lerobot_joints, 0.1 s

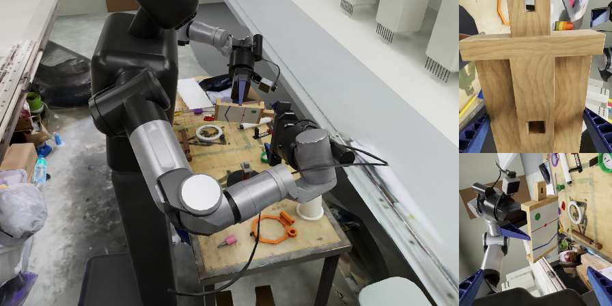R joints -35 -64 18 -95 -138 77 -66, 327 -107 300, -7 95 -30, -16 -31 -94, 103. L joints -27 71 -27 -109 134 65 74, 268 90 229, -13 -90 -41, 8 -42 90, 92. Camera 113 -981 905, 9 78 -62, 99 -12 0
{"right_j1.pos": -34.5, "right_j2.pos": -64.0, "right_j3.pos": 17.9, "right_j4.pos": -95.1, "right_j5.pos": -138.5, "right_j6.pos": 77.3, "right_j7.pos": -66.3, "right_grip.pos": 100, "left_j1.pos": -26.6, "left_j2.pos": 71.0, "left_j3.pos": -27.0, "left_j4.pos": -109.1, "left_j5.pos": 134.2, "left_j6.pos": 65.1, "left_j7.pos": 74.5, "left_grip.pos": 89}

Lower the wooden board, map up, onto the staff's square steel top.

{"right_j1.pos": -38.7, "right_j2.pos": -53.1, "right_j3.pos": 21.4, "right_j4.pos": -90.8, "right_j5.pos": -137.5, "right_j6.pos": 77.9, "right_j7.pos": -72.4, "right_grip.pos": 100, "left_j1.pos": -28.1, "left_j2.pos": 62.5, "left_j3.pos": -24.0, "left_j4.pos": -99.7, "left_j5.pos": 140.1, "left_j6.pos": 73.8, "left_j7.pos": 81.9, "left_grip.pos": 50}
